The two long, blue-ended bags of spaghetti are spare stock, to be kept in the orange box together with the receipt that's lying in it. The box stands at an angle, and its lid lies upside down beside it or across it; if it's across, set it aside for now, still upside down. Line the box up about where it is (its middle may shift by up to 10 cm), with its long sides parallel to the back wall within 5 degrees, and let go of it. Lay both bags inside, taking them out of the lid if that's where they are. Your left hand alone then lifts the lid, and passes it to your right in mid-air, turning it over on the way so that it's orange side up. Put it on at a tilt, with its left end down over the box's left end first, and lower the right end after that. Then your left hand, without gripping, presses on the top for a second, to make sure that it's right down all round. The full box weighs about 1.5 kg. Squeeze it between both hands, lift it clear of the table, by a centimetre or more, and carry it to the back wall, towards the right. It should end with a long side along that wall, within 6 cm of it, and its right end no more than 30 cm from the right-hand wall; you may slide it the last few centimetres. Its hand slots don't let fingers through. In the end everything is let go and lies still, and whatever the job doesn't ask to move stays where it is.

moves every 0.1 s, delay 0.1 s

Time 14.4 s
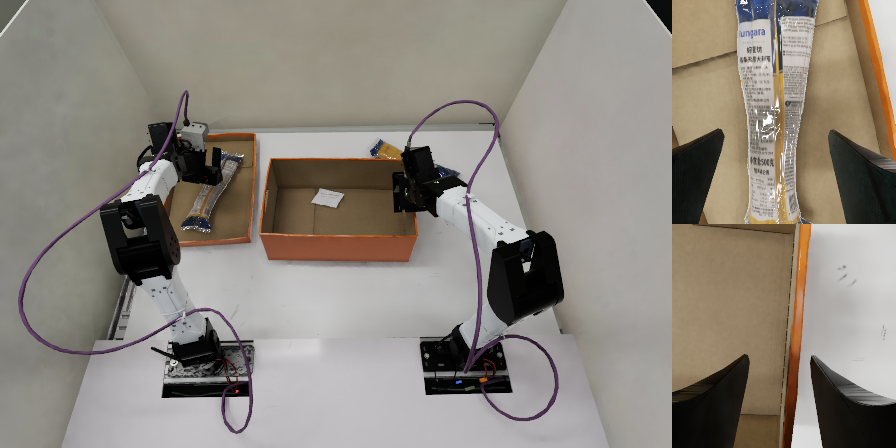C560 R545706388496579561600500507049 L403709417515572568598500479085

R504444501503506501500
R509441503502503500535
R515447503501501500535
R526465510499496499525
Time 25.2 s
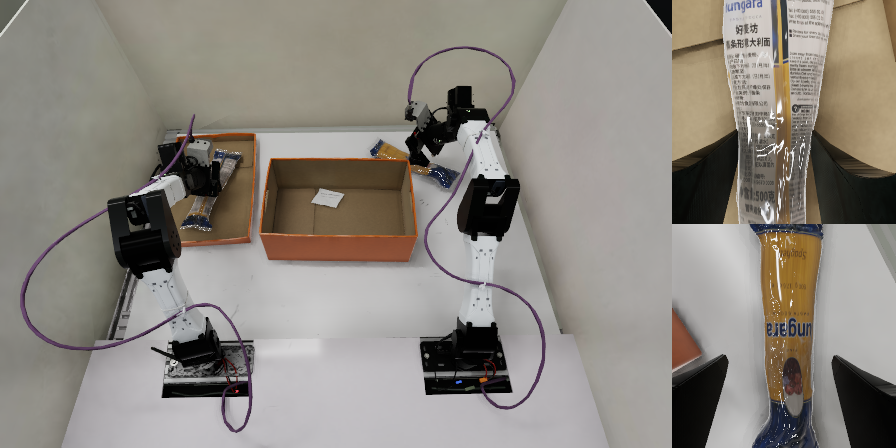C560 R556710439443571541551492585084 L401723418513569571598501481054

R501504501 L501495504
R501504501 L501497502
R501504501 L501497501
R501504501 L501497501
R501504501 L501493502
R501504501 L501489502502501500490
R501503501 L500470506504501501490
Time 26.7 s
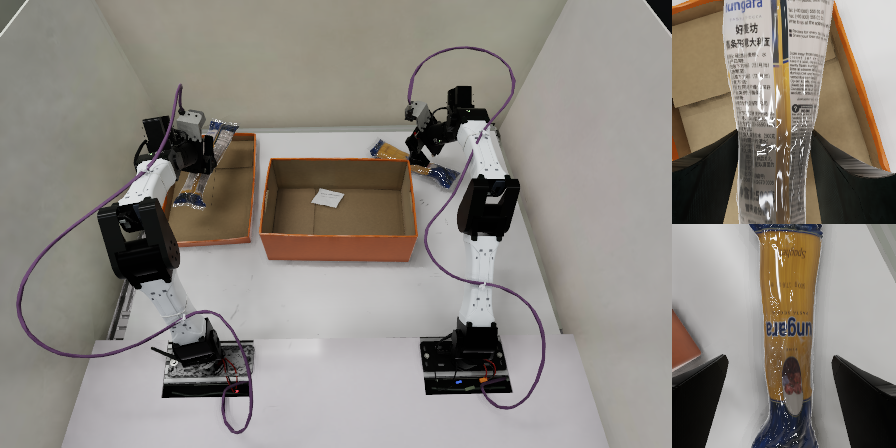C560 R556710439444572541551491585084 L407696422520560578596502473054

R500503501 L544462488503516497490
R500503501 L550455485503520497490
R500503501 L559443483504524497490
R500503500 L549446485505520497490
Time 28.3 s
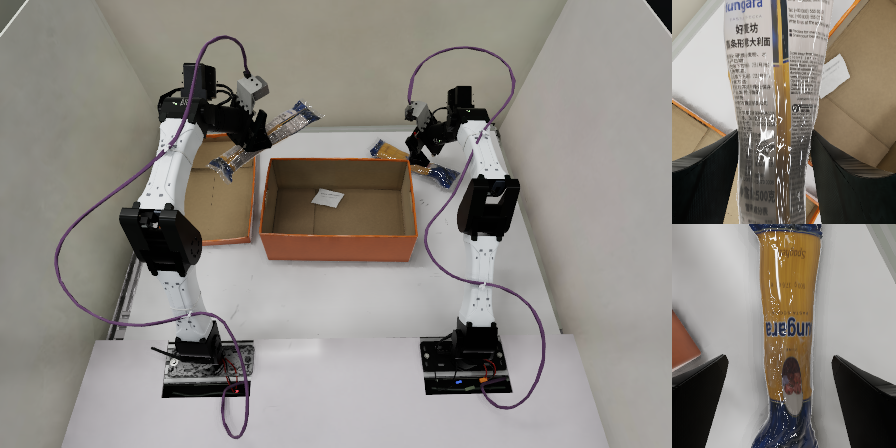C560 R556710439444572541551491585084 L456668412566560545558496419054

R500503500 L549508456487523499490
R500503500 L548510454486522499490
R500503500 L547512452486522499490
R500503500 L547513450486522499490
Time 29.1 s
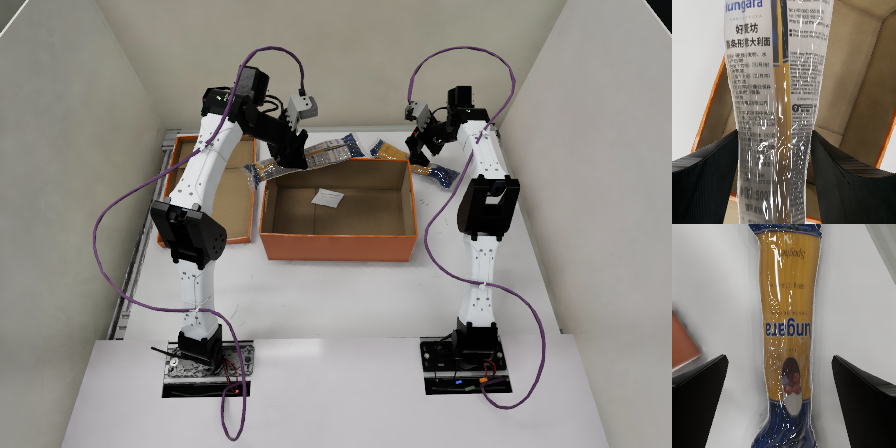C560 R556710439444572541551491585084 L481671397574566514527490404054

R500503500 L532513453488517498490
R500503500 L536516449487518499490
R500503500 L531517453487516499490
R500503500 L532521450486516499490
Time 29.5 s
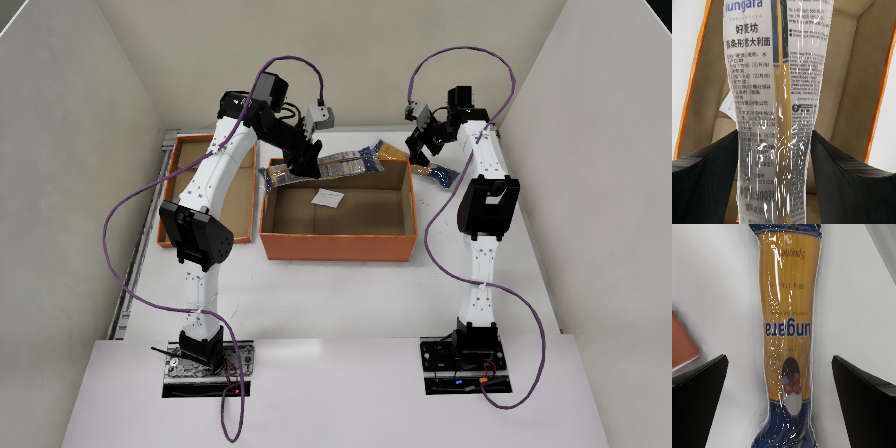C560 R556710439444572541551491585084 L490673390575566505516490402054

R500503500 L531525449486516499490
R500503500 L529527450486516499490
R500503500 L524530455489514499490
R500503500 L520532460491512497490
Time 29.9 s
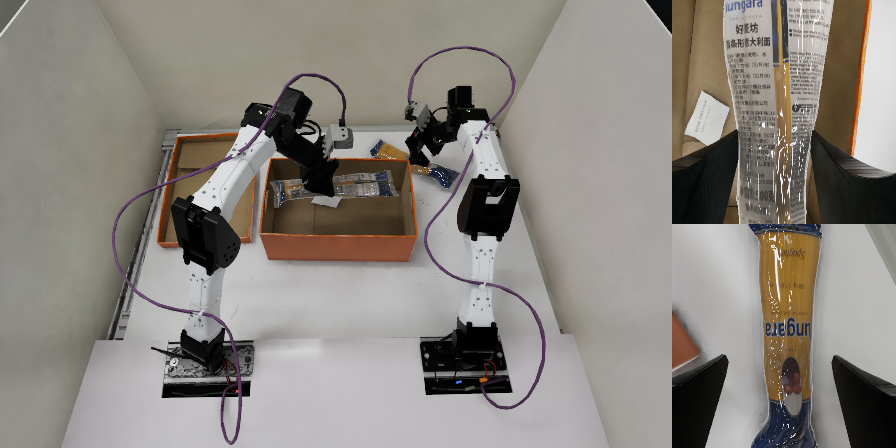C560 R556710439444572541551491585084 L498681382574567492505483402054

R500503500 L513530466492509497490
R500503500 L506528471494506497490
R500503500 L505523476497505495490
R500503500 L505521476497505495490
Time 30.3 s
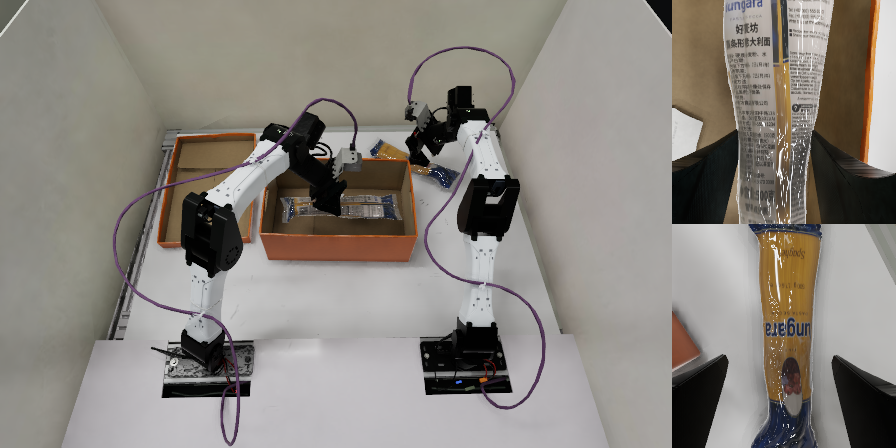C560 R556710439444572541551491585084 L500697379572568487502479402054

L504525475496505495490
L505528475496505495490
L504523474496505496490
L504523473495505496490
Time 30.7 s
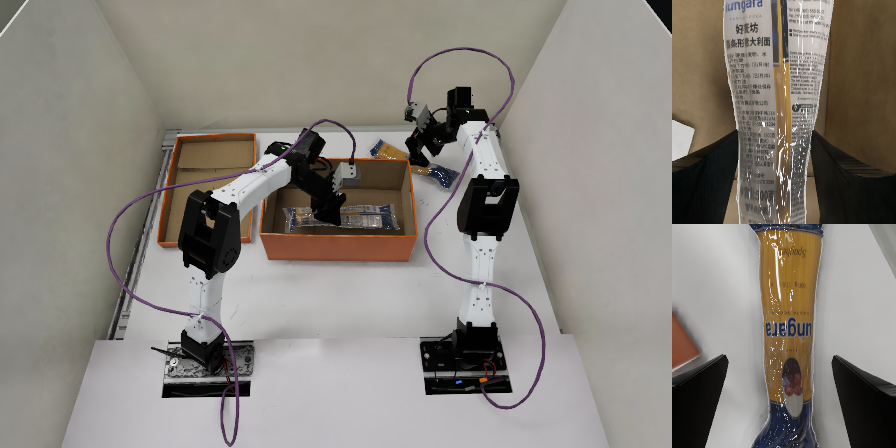C560 R556711439444572541551492585084 L500710378573568487502480402054

L505522474496505496490
L505517474495505496490
L502518472493504498490
L501517472492504500490
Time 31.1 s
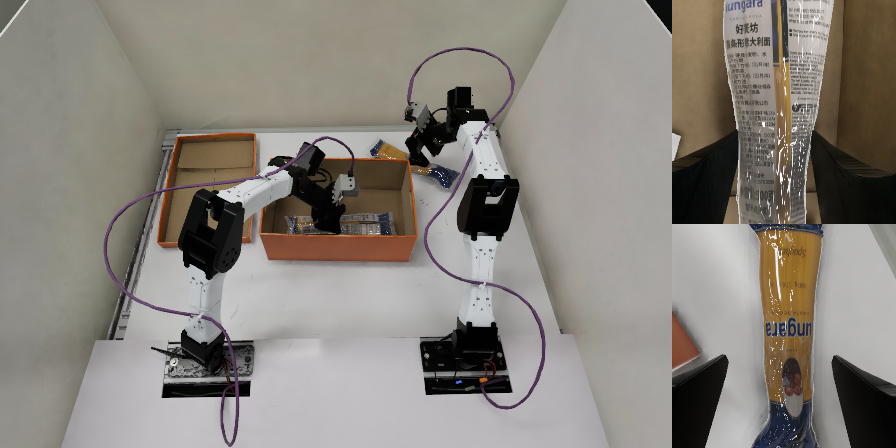C560 R556711439444572541551492585084 L501717378573567489501482402054

L499519472491504501490
L497521470490504502490
L496521469489504503490
L495522469489503504490
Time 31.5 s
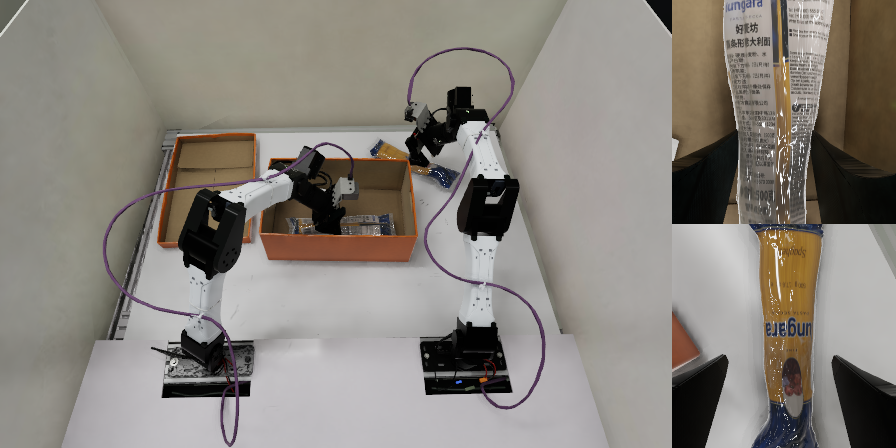C560 R556711439444572541551492585084 L501719378574566490501484401054

L494522469488503504490
L494523469488503505490
L493524469488503506490
L492525469488503507490
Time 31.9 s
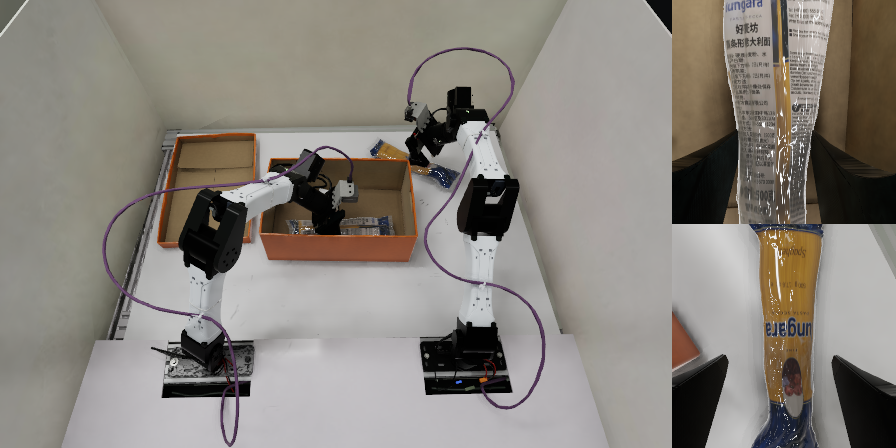C560 R556711439444572541551492585084 L501721377574567490501484401054

L491525468488503507490
L492522469488503506490
L492520469488503506490
L492520468487503506490
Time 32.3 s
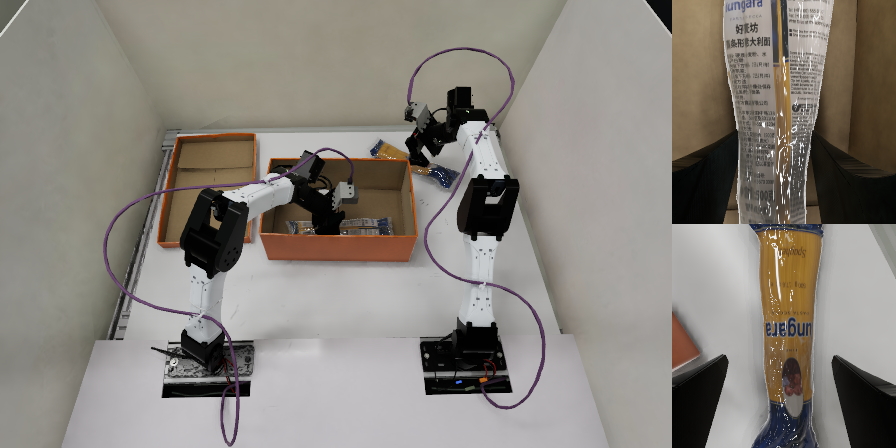C560 R556711439444572541551492585084 L500722378573567490501484401054

L492520468487503506490
L492520468487503506490
L492520468487503506490
L492520468487503506490
L492519469488503506490
L492519469488502506514
L492518469488502506513
L492518470487502506512
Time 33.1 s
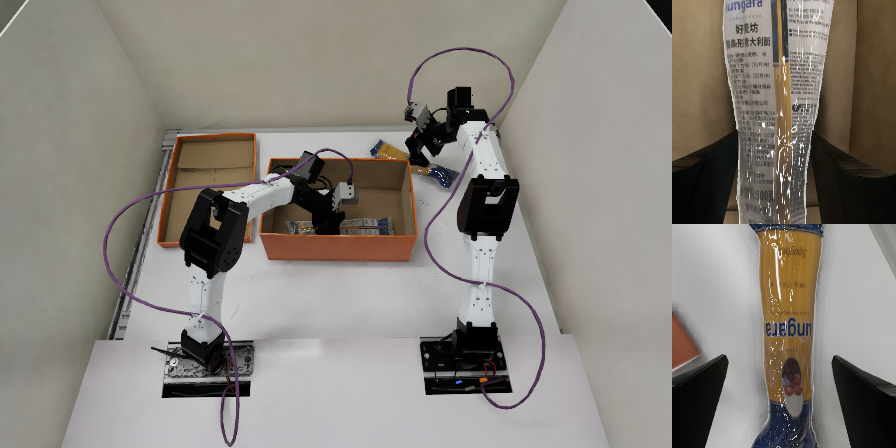C560 R556711439444572541551492585084 L500724376573567489500483401065

L493514475489502505500
L492511478489501505500
L492511478489501505500
L492511478489501505500
L492508479489501505500
L492505480489501505500
L494491481490501504500
L495478483490501503500
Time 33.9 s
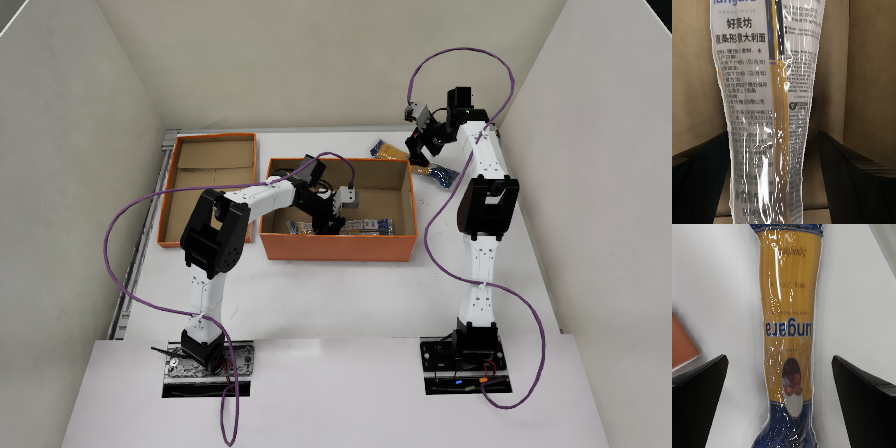C560 R556711439444572541551492585084 L500724375573567488500482402067

L497459487491501502500
L498444491493501500500
L499429495494501500500
L496422497494501500500
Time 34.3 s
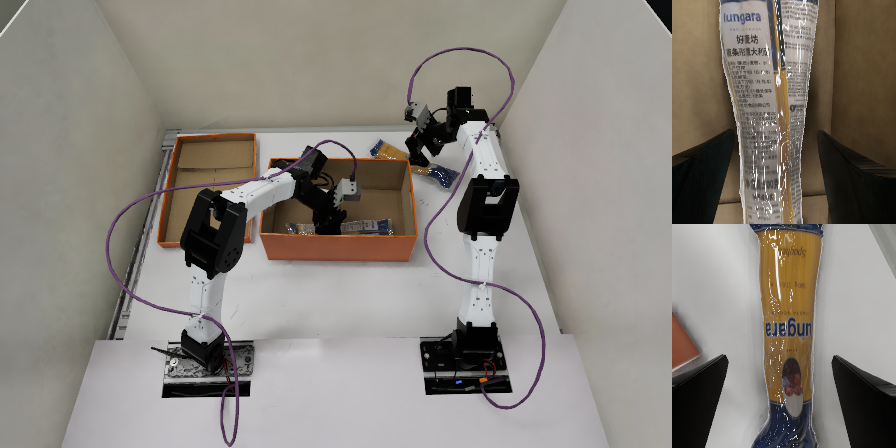C560 R556711439444572541551492585084 L502713376573567485499480402066

L489424497493498502483
L481434494490495504483
L469460487483489507488
L460477486479483509500
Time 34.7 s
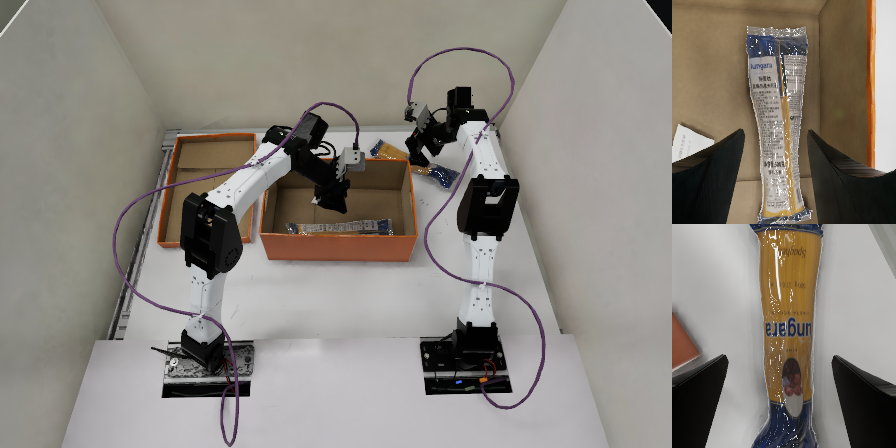C560 R556711439444572541551492585084 L504689380576564488498484401050

L452490487476477509500
L451487489477473509500
L451483488479472508500
L453480488481471508500
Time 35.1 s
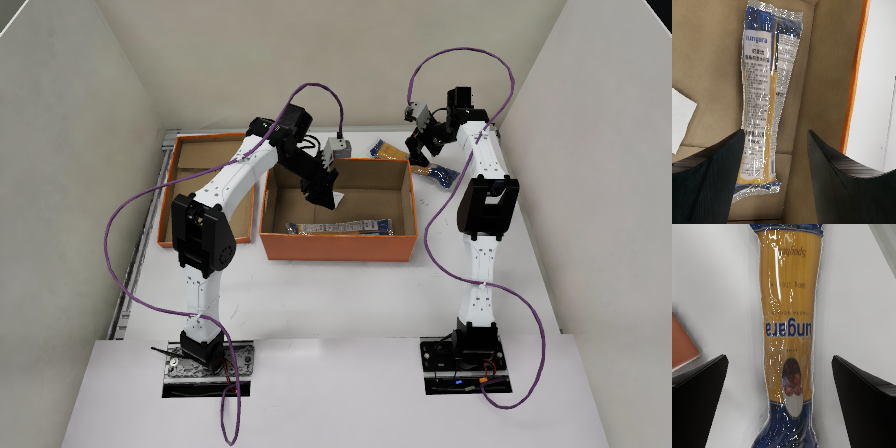C560 R556711439444572541551492585084 L493687379575565491519466408050

L452484489482471508500
L452489490481471509500
L452493491481470509500
L453496492481470509500
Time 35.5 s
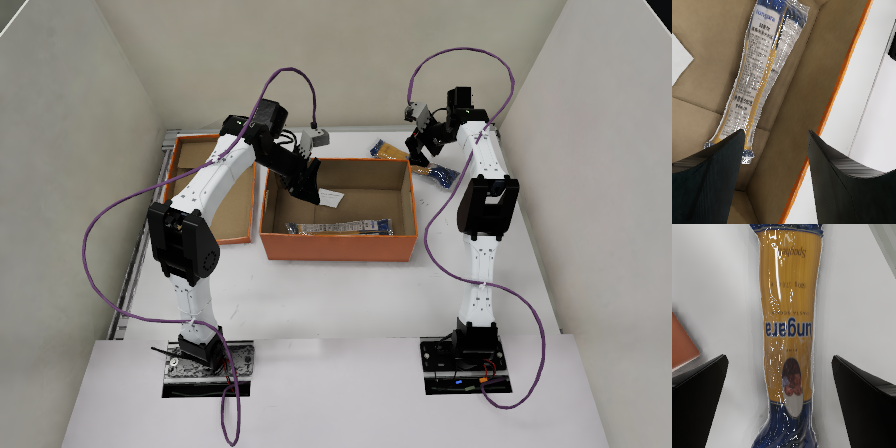C560 R556711439444572541551492585084 L483682379575567501541455420050

L453498490481470509500
L453497490481470508500
L453498490482470508500
L454500489481470508500
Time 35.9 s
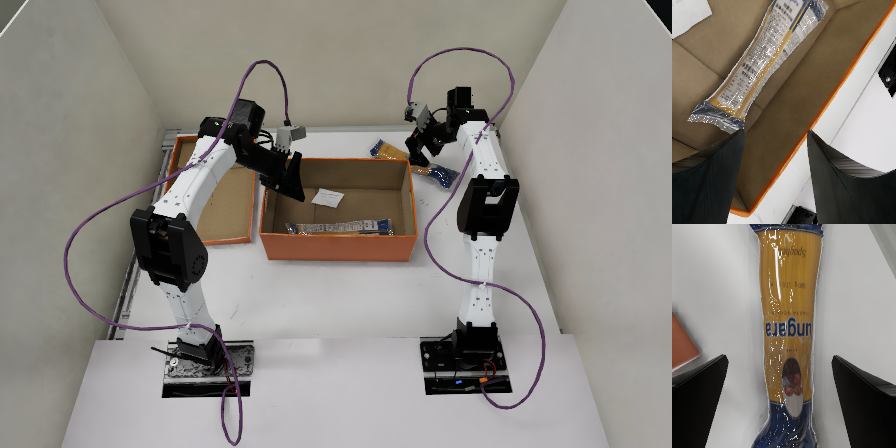C560 R556711439444572541551492585084 L472681379571570509560447440050

L455502489481470508500
L455503488481470508500
L456506487481470508500
L456507486481470508500
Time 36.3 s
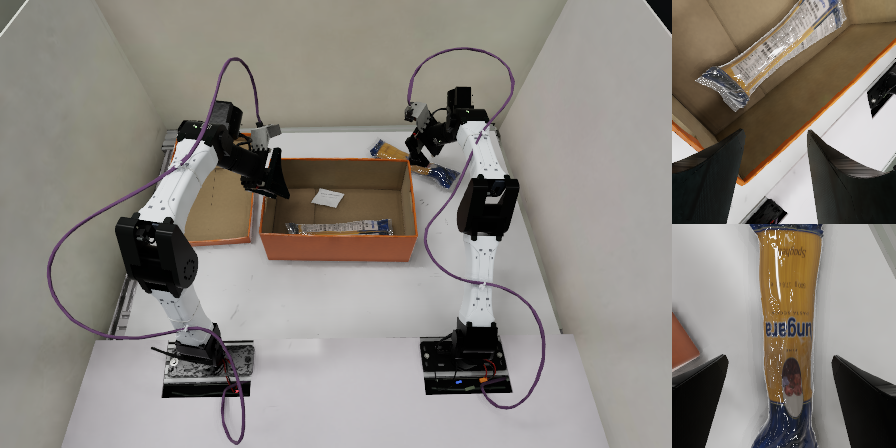C560 R556711439444572541551492585084 L461682380565574517574443464050

L457508486481470508500
L458509486481470507500
L458511486480470507500
L459512485480470507500
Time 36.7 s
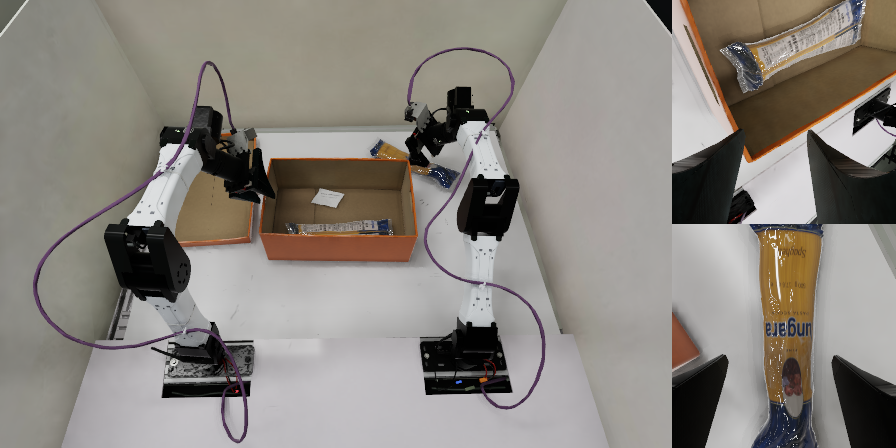C560 R556711439444572541551492585084 L452684379558578522581442492050

L460514485481470507500
L461515484481470507500
L461515484481470507500
L461515486482470507500
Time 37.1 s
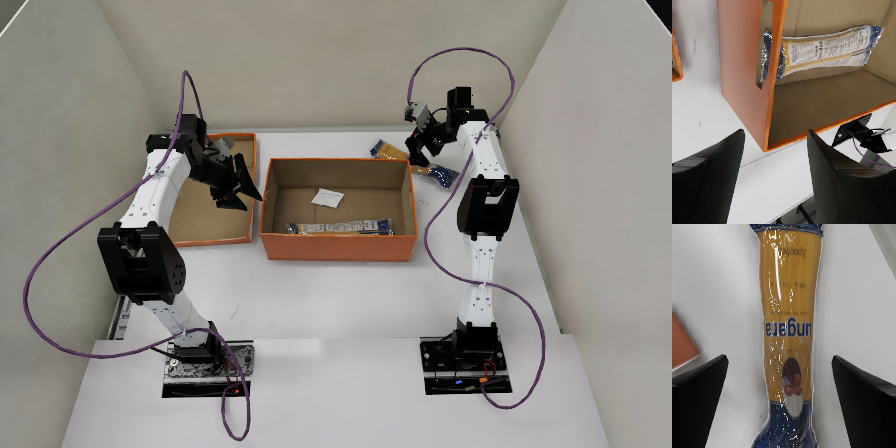C560 R556711439444572541551492585084 L443688378550583524581445521050

L461517486482470507500
L462518485482470507500
L462518486482470507500
L462518486483470507500
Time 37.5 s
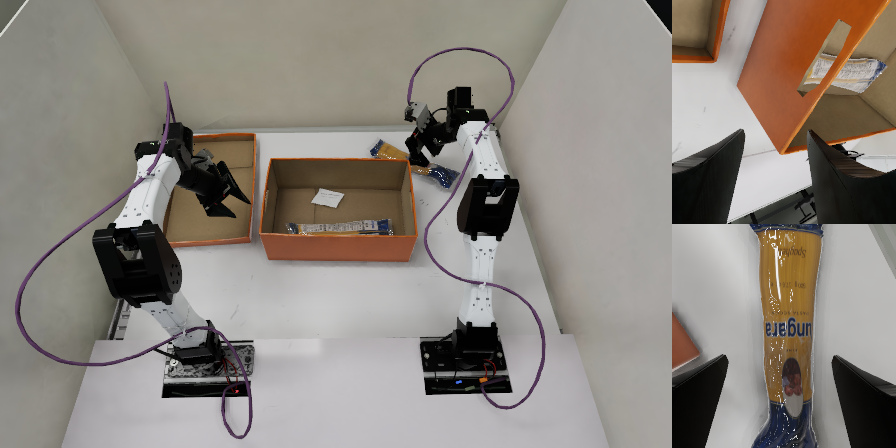C560 R556711439444572541551492585084 L434694377542588523573452548050

L462518486483470507500
L463520485482470507500
L463520485482470507500
L464521485481470507500
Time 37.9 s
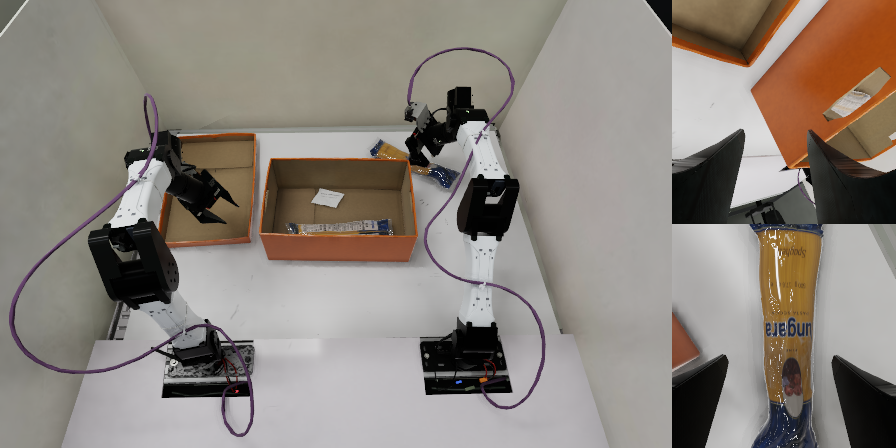C560 R556711439444572541551492585084 L425698376534591522560461570050

L464524484481470507500
L464526483480470507500
L464529482479470506500
L463530482478469506500
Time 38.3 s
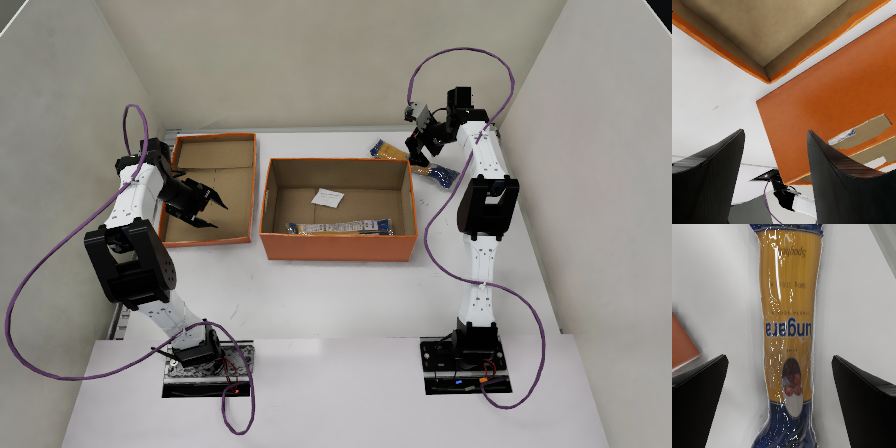C560 R556711439444572541551492585084 L417703375526594520541470586050

L465530481478470505500
L468527481479472505500
L473523480481477505500
L477520480483480505500
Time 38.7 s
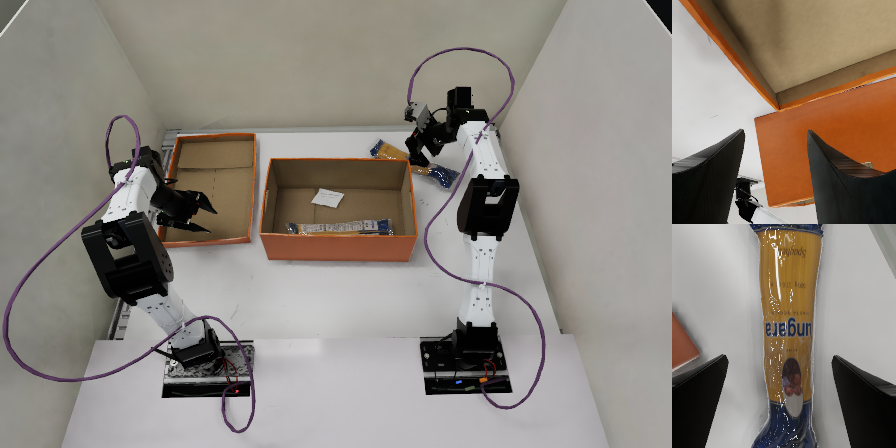C560 R556711439444572541551492585084 L410709375521597514519482596050

L479518480484483504500
L481517480485485504500
L482516480485486504500
L483515480486487503500
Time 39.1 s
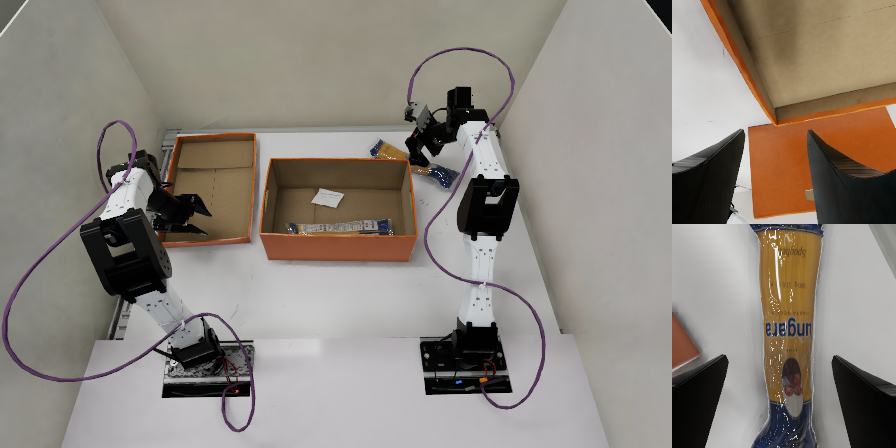C560 R556711439444572541551492585084 L406712374518598511508487599050

L484515479486488503500
L484515479485488503500
L486514479486489503500
L488512479487492503500
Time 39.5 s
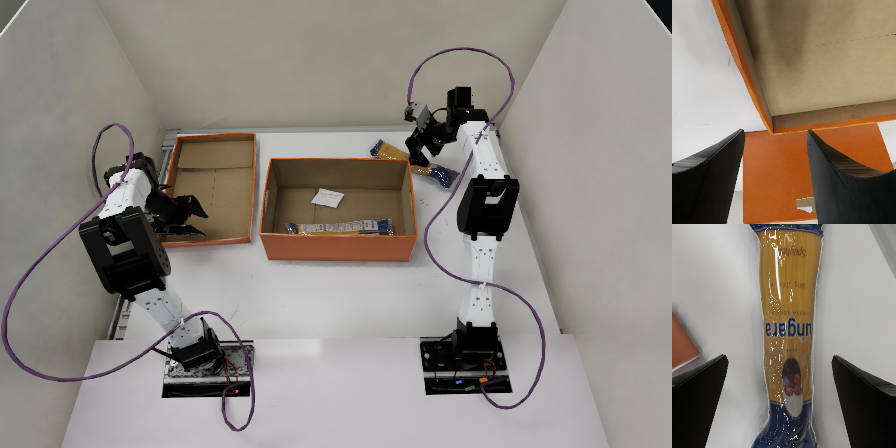C560 R556711439444572541551492585084 L404714374517598509500491600050

L490509479488494503500
L491508479489495503500
L491508479489495502500
L492508479489496502500
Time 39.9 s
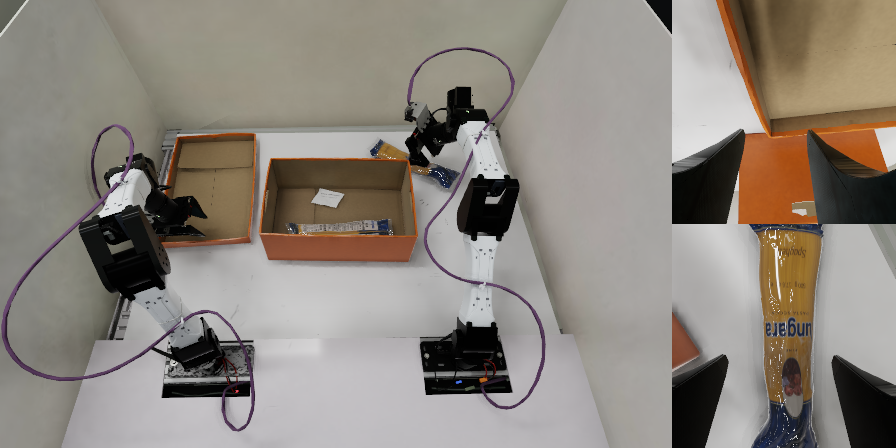C560 R556711439444572541551492585084 L404714374517598509499491600050

L492508479489496502500
L492508479489496502500
L492508479489496502500
L492508479489496502500
L492508479489496503500
L492508479489496503500
L493507481490496502500
L495506482491497501500
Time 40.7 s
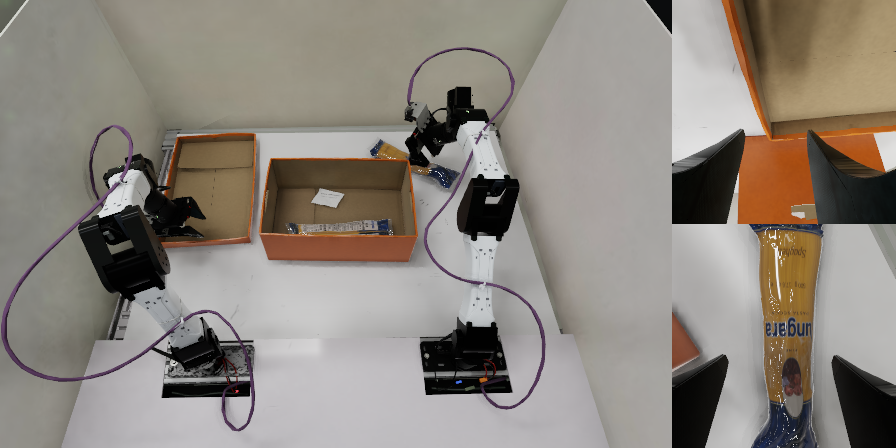C560 R556711439444572541551492585084 L403714374515598508497492600050

L496506483491497501500
L496506483491498501500
L497506483491498501500
L497506483491498501500
L497505483491498501500
L497505483491498501500
L497505483491498501500
L497505483491498501500
L497505483491498501500
L498504485492498500500
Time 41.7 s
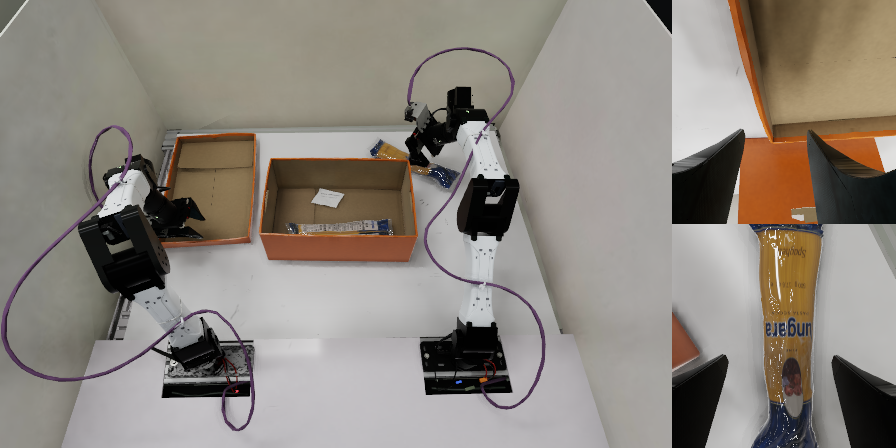C560 R556711439444572541551492585084 L402715372515599505496495600050

L498503488494498500500
L499501493497499500500
L500501496
L501501497
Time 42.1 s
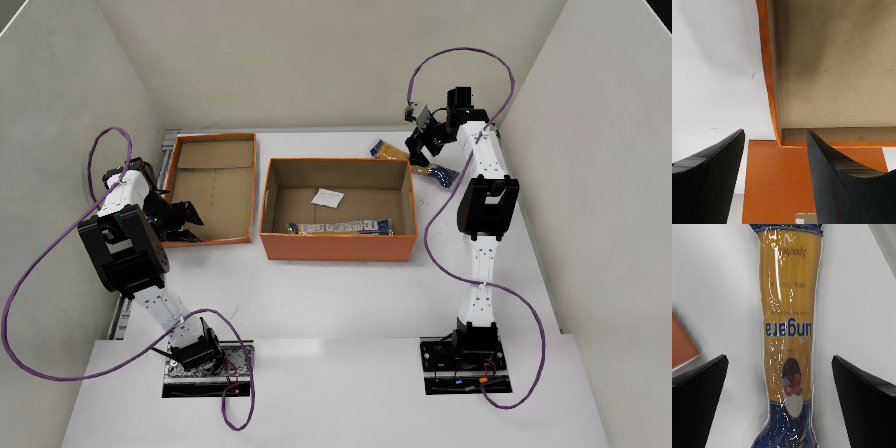C560 R556711439444572541551492585084 L402716370514599501495499600050

L500500497
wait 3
R508511505500502500500
R515523510501504500500
R519529513500505500500
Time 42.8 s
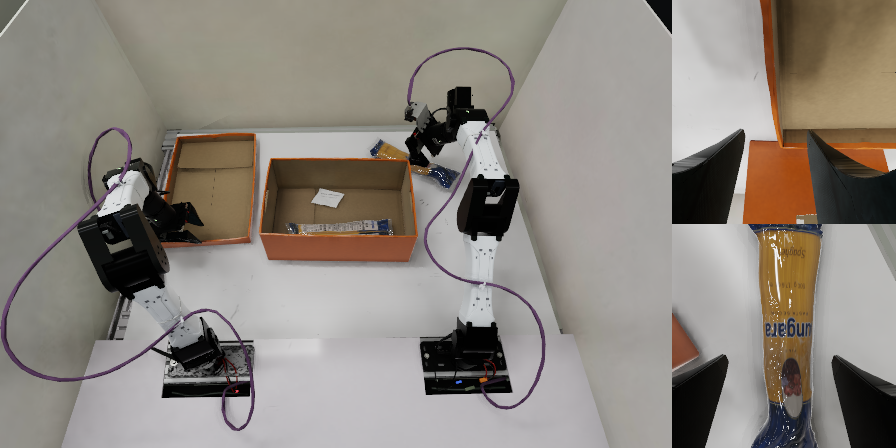C560 R556711440444571542551490585084 L401716369514599501495500600050

R516543510499504500500
R514548509500503499500
R510548506
R506543507
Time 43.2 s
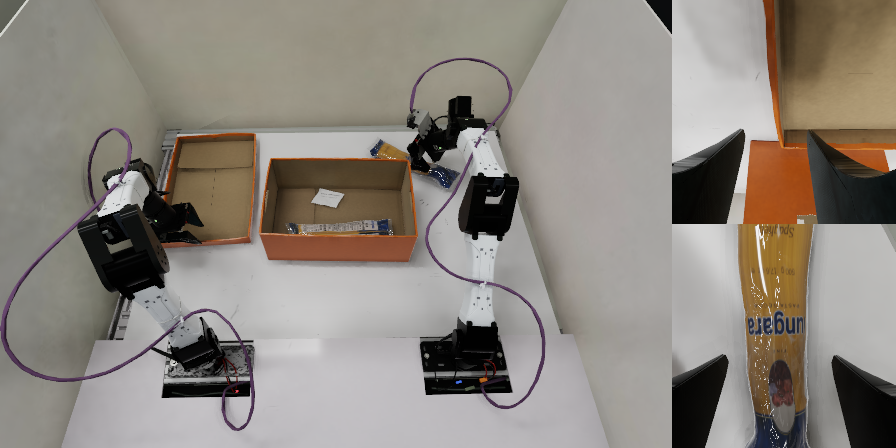C560 R560723441445572542554492584084 L402716369514599500495501600050

R506532508
R505525507
R498510503500500500500
R492499500499499500500
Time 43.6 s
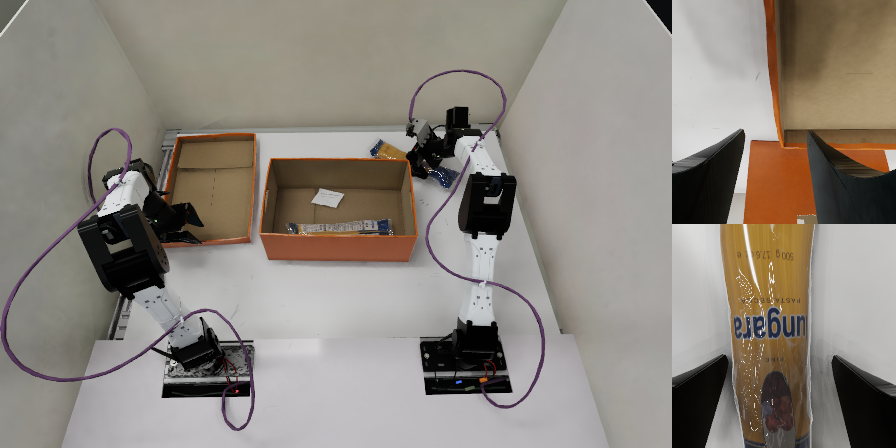C560 R560729443445571544554490584084 L402716369514599500495501600050

R492500498498499500460
R493500498498499500460
R494501498498499500460
R497501500499500500460
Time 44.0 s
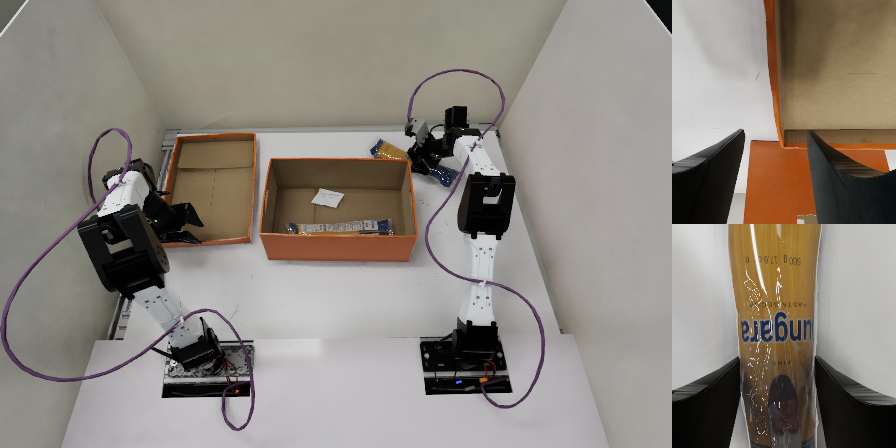C560 R559728442444571543553491584053 L402716369514599500495501600050

R497501500499500500460
R497501500499499500460
R497501500499499500460
R495491505502499501490
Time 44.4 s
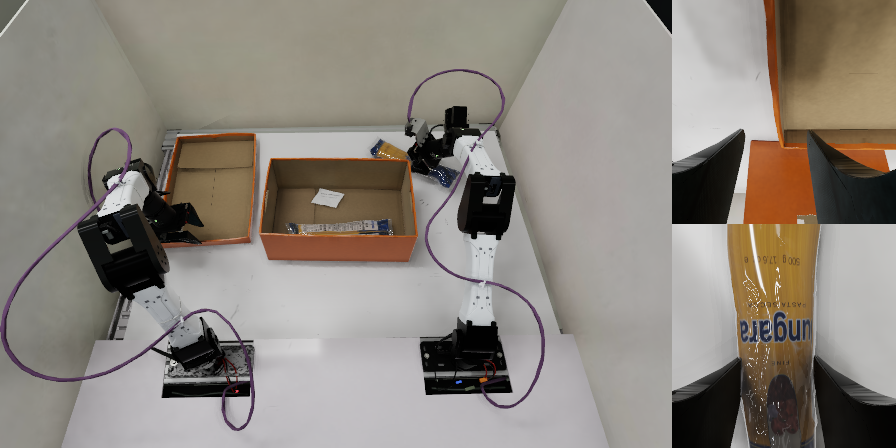C560 R559729442444571543553491584052 L402716369514599500495501600050

R494481509506498502490
R494481509506498502490
R494481509506498502490
R494482509506498502490
R494481509506498502490
R494481509506498502490
R494482509506498502490
R494481509506498502490
R494481509506498502490
R494481509506498502490
R494481509506498502490
R494481509506498502490
R494482509506498502490
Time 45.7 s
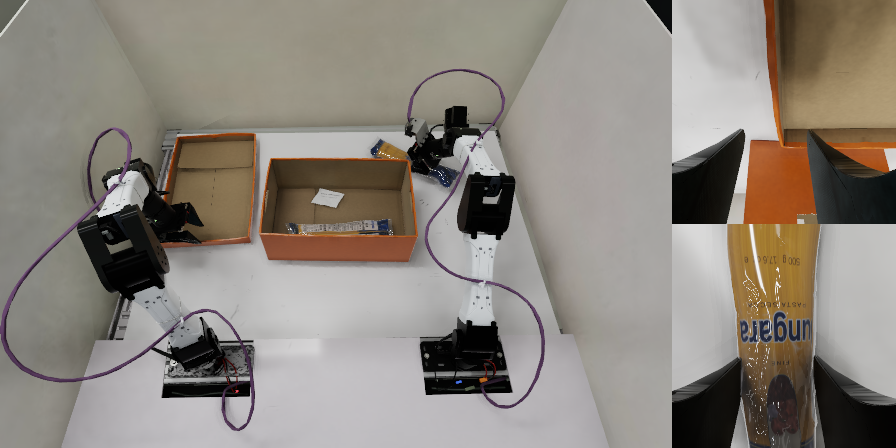C560 R559728442444571543553491584052 L402716369514599501495500600050

R494482509505499502490
R495485507505499502490
R496488505504499502490
R496490504503499502490
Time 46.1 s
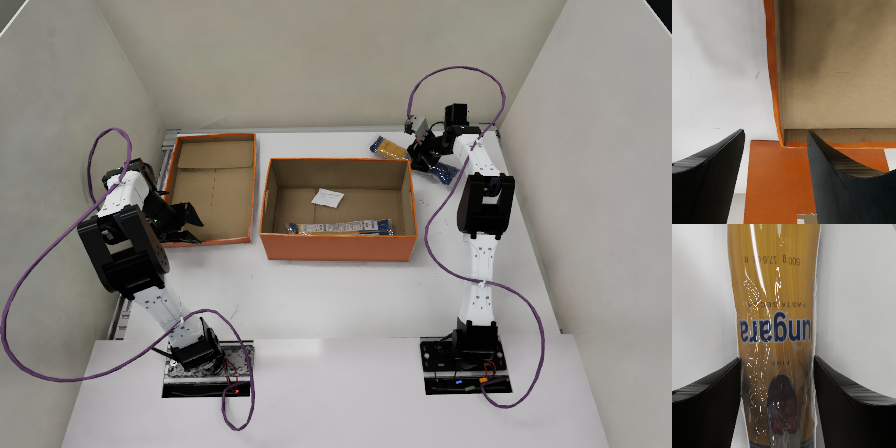C560 R559727443444570544553489584052 L402716369514599501495500600050

R496490504503499502490
R497487504503499502490
R497483504504499502490
R497469504505499502490
R496454505507499502490
R495439502507499502490
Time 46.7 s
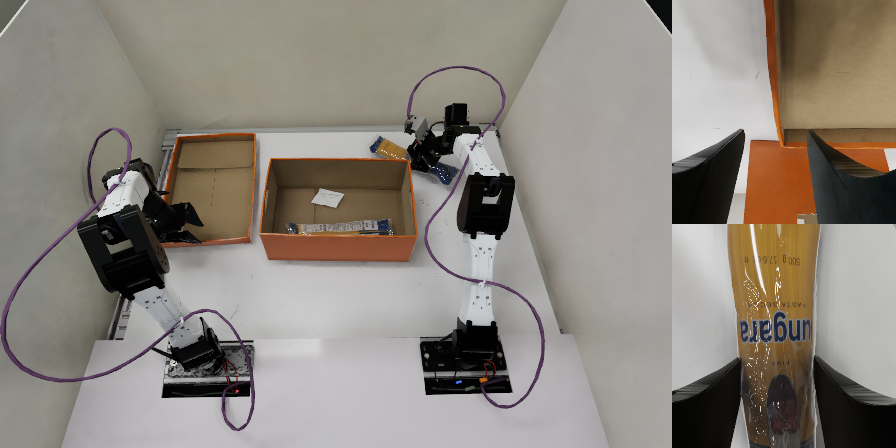C560 R559725443444571544553490584052 L402716369514599501495500600050

R494428499508498502490
R491416494509497502490
R491427493508497502490
R488417489510496502490
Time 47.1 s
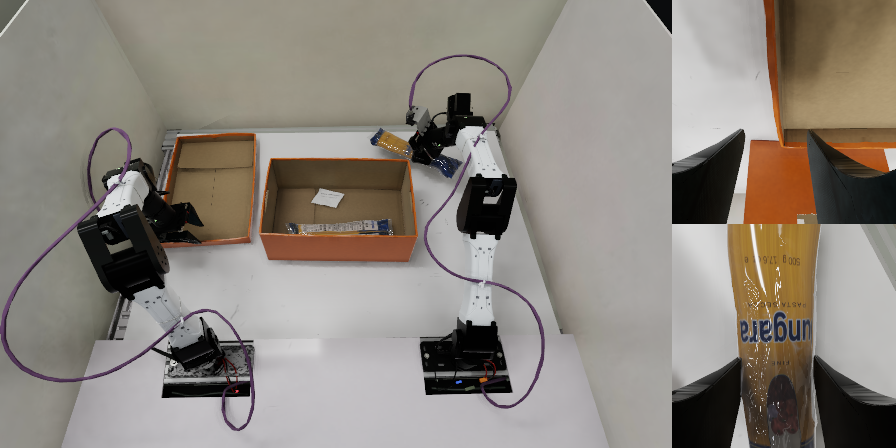C560 R558715443444570544552489584052 L402716369514599501495500600050

R490426491510496502490
R489424490511496503490
R488422490512495503490
R487421488512495503490
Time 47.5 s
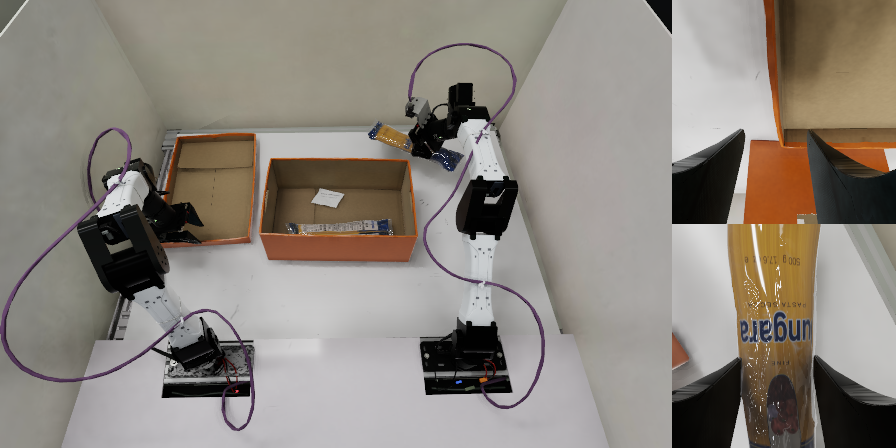C560 R556707441443570544551488585052 L402716369514599501495500600050

R488429490512495503490
R487429488512495503490
R479423479512493503490
R482429481511494503490
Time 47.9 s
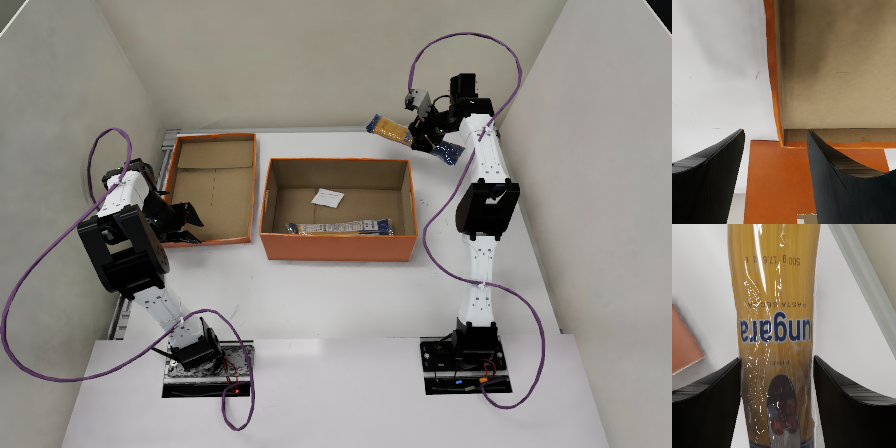C560 R554698439442568544548485586052 L402716369514599501495500600050

R475418474512492504490
R480425480512493504490
R477430475511492504490
R474437470509491504490
